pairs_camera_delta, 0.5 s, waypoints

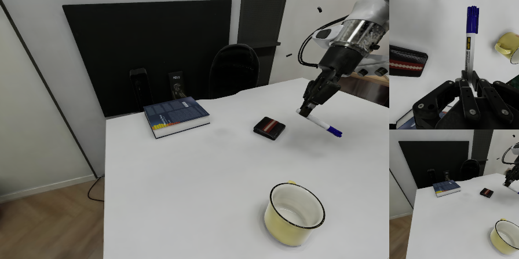R 303 -50 482, -39 85 35, -25 27 -93, 15. Camera 410, -4 -81 -58

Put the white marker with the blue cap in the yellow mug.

position x=-76 y=+55 z=-135 rotation rx=+5.2 ry=-39.4 rz=-4.7 grip=-15
